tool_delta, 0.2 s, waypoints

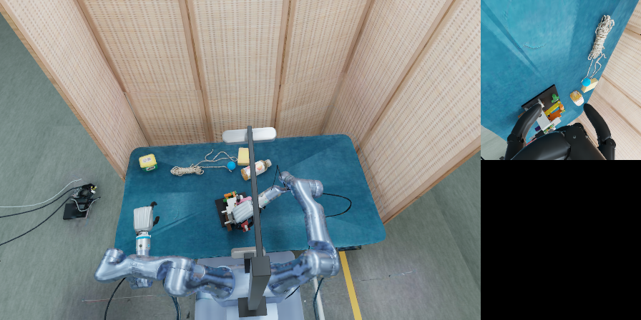R 10 1272 439, 22 72 -66, -96 2 -29, 23, tips -30 100 109, -51 117 133, -52 87 95, -55 85 65, -70 83 53. L -403 1200 491, 46 69 56, -12 -57 81, 51, tips 25 94 124, 45 132 141, 38 76 82, 48 74 63, 62 70 51. Camera 1406, -1 84 54, 100 1 0

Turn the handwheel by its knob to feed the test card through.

R507500490500500500544t496497507i499510503 L499500500500500500501t500501499i500499500l500500500
